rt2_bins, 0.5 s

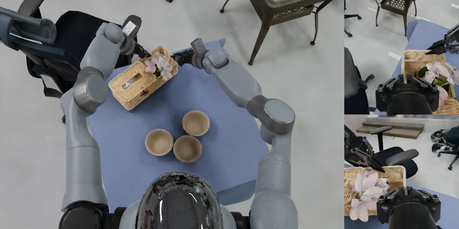R 762 41 104, 50 58 -65, 71 -70 -8, 8. L 764 147 102, 32 -41 -85, -71 -70 6, 8. Camera -28 8 1307, 38 2 -92, 4 -100 -1

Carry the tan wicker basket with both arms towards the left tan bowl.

0 107 120 129 128 128 119 255 112 119 129 128 129 119 255
